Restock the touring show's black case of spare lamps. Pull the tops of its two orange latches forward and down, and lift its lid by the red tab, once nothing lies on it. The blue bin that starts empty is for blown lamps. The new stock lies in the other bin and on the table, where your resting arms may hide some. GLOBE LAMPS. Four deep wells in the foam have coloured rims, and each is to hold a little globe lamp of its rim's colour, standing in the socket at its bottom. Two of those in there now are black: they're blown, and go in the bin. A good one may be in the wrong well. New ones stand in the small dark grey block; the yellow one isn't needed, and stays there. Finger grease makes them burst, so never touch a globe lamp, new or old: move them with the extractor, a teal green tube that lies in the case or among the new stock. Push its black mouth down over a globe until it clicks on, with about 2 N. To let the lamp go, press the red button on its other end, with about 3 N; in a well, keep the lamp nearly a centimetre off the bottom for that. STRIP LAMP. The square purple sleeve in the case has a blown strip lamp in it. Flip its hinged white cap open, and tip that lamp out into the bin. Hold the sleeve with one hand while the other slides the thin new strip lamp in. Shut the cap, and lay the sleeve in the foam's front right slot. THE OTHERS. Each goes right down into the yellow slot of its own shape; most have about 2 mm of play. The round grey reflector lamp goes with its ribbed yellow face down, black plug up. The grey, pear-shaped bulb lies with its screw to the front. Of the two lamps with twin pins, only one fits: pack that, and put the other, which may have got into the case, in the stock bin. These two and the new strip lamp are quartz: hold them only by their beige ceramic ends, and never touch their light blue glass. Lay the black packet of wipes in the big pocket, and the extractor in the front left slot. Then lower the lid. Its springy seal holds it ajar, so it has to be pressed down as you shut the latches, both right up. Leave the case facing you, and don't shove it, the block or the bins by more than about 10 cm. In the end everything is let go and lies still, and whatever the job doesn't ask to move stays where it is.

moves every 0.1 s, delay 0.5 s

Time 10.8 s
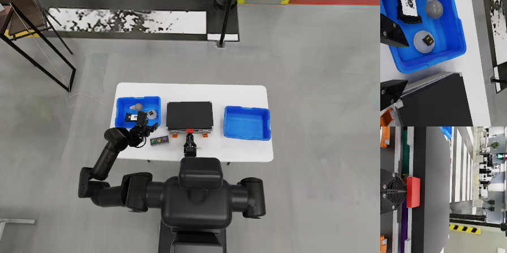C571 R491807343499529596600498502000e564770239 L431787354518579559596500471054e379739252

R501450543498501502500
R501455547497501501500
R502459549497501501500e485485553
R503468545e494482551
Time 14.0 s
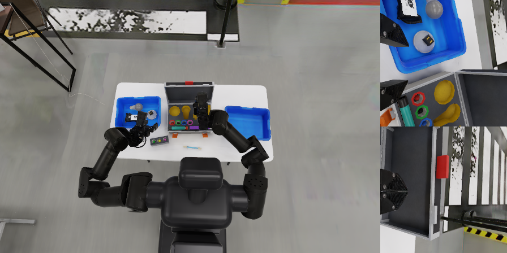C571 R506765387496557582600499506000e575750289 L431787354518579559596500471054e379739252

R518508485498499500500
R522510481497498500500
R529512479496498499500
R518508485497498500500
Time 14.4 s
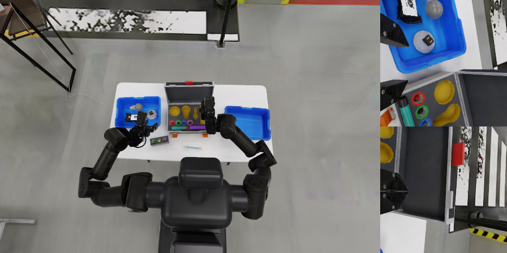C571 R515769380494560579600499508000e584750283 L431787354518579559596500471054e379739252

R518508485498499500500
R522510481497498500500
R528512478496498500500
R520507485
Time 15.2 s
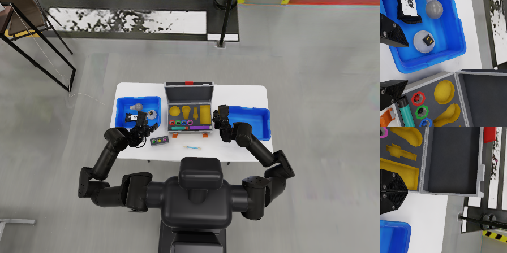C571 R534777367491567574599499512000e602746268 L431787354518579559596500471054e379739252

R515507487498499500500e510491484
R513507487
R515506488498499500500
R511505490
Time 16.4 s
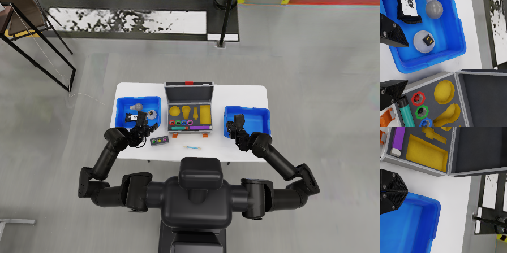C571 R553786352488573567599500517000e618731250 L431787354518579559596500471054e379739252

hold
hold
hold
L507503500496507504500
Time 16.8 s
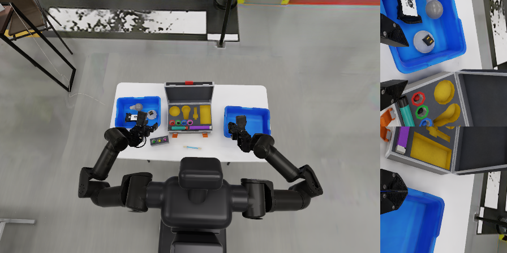C571 R556787351489574566599500517000e620729249 L431787354518579559596500471054e379738253

L515506500493513508500
L517505502493515510500
L519506502493515511500e504485545
L519505503493514511500e509487546
L517505503493514511500
L520505503493515510500
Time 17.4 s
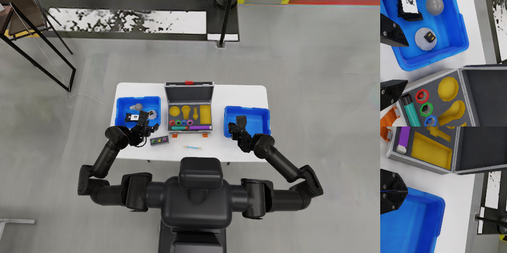C571 R556787350488574566599500517000e620728248 L433788354519582555594502465054e379737257

L520505503494515510500
L520505503494515510496e513471542
L518506502493515510500
L516505503493515511500
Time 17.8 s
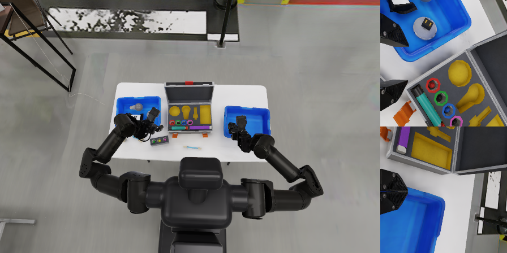C571 R556787350488574566599500517000e620728248 L440791353516590541583510446054e381732275

L517505502493515511500
L517505503494515512500
L516506503494515512500
L516505503493515511500
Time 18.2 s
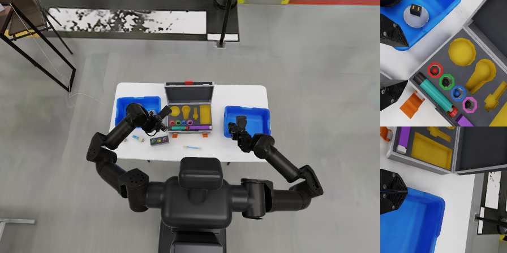C571 R556787350488574566598500517000e620728248 L448794353511595529568514428052e389727292

L515505503494515511500
L515505503494515512500
L516506501493515511500e546468521
L509502503497509507500e530472513
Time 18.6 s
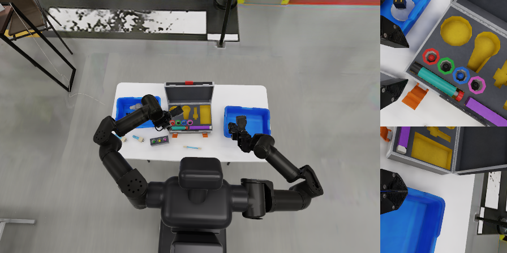C571 R556787350488574566598500517000e620728248 L456797353502599517549514414050e399715307

L503501506499507507495
L506503504497508507495
L511503502496510507500e536480507
L504501504498505505500e524483504
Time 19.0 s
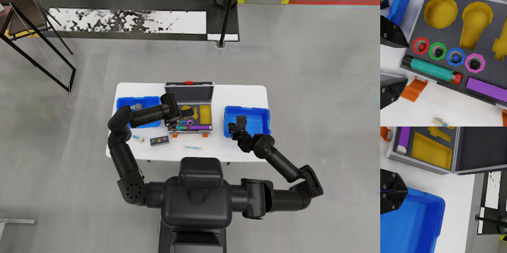C571 R556787350488574566598500517000e620728248 L464800352490599506528508404050e415706317

L501499505499504504500
L503501503499505504500
L506501502498506504500
L506501502498505504500
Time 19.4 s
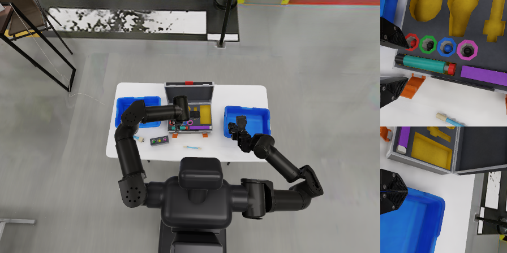C571 R556787350488574566598500517000e620728248 L468802352482598502515505401046e427698321

L505501504499505505500
L505501503499504503500
L502500503
L499499503
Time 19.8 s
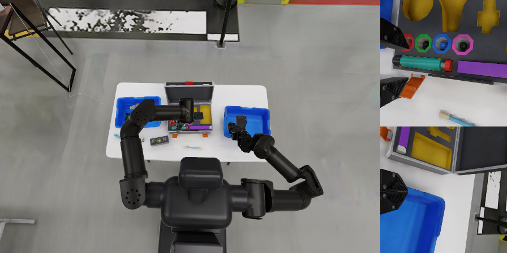C571 R556787350488574566598500517000e620728248 L470802353477597500507502400046e435694322

L500499502
L500499502
L500499502
hold
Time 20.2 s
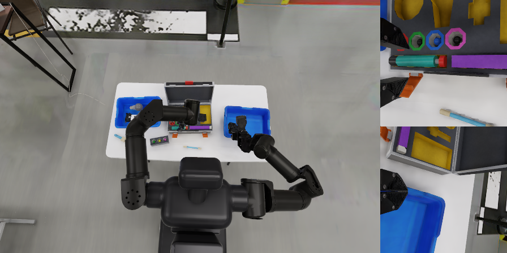C571 R556787350488574566598500517000e620728248 L472803353473596499501499400046e441693322

hold
hold
hold
R511493494502501500500 L501508501
R523485488504502500500 L502516502
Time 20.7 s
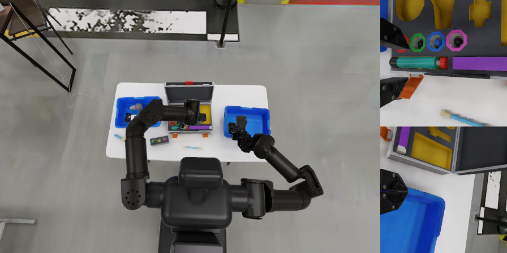C571 R556787350488574566598500517000e621726248 L472803353472596499501500400046e442693322

R528483484504503500500 L502522500
R515493489 L501523499
R502502493 L500523499
R499503497 L500518498
L500512498e500515499
L500506499500499500464e498511499
L500503497499499500464
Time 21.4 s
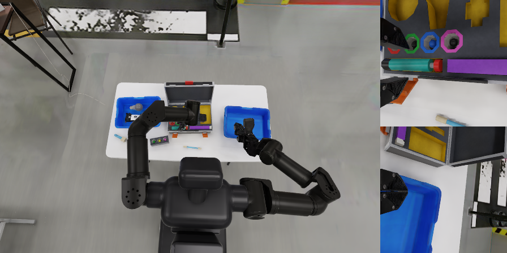C571 R564781347490570570599500514000e626711243 L473809355472596500501500400046e443697322

L501501498499499500472
L501501500500500500488
L501501500500500500488
L501501500500500500488
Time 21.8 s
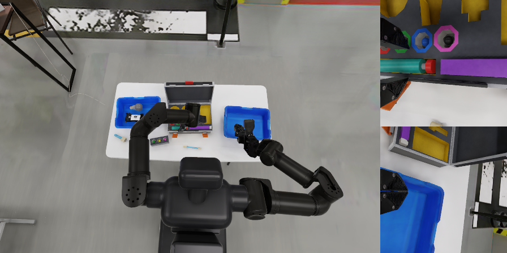C571 R564782346490571570599500514000e627707244 L472814355472596500501500400042e444702322

hold
hold
hold
hold
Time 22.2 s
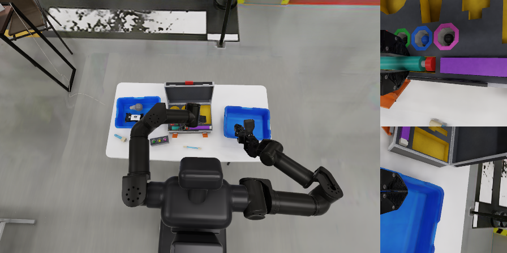C571 R564782346490571570599500514000e627708244 L472815354472596499502499400023e444702322

L501486500502501499490
L501471500503501498490
L501462500503500497490
L502471500509501494490
L503481500515502491490
L503487494515502489490
L505489492515502489490
L505488493515502489490e464514490
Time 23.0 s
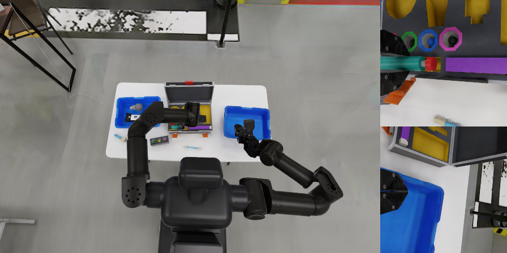C571 R564782346490571570599500514000e627708243 L472808354473596502501502400023e440699322

L505489492515503489490e468506490
L501487496516503490490
L501488495516502490490
L502489494516502490490
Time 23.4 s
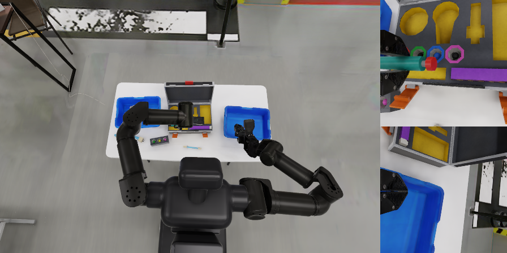C571 R564782346490571570599500514000e627708243 L472799356484596524500524403023e426700320

L502489494515502490490e474499487
L502488494515503490490e475496486
L499487496516503491490
L501486495515501489490
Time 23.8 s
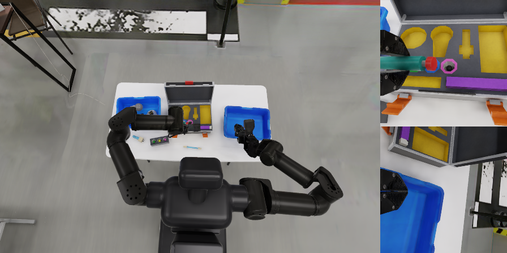C571 R564782346490571570599500514000e627708243 L474794355499588547502547412023e412705316

L502487493513500487490
L503484494511498485490
L503484493508496484490
L505485496505496482490
